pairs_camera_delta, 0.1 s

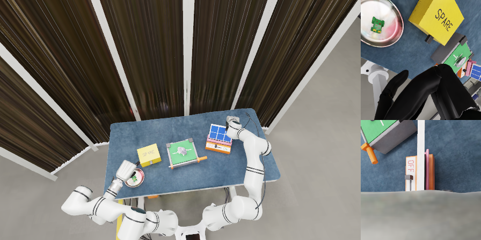R 314 66 1293, -44 63 65, 24 -61 75, 8, tips -15 100 102, -34 109 130, -30 86 77, -42 85 60, -61 80 54. L -264 295 1141, 46 22 86, 45 -89 -1, 44, tips 12 90 118, 34 126 143, 31 83 84, 45 84 68, 61 80 58. Camera 1296, -3 -55 -83

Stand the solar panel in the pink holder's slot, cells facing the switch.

R: position x=+0 y=+0 z=+0 rotation rx=+0.0 ry=+0.0 rz=+0.0 grip=-8 index index_x=+0 index_y=+0 index_z=+0 middle middle_x=+0 middle_y=+0 middle_z=+0 | L: position x=-23 y=+7 z=+9 rotation rx=-1.6 ry=-0.3 rz=-9.9 grip=+6 little little_x=+0 little_y=+0 little_z=+0
